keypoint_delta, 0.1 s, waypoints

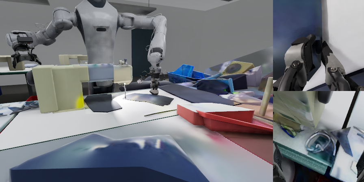R -615 78 819, 57 59 -57, -71 2 -70, 121. L 131 292 979, 1 100 0, 36 -1 93, 8. Camera 308, 0 27 96, 100 0 0

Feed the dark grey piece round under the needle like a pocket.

L488498525492501493504500507
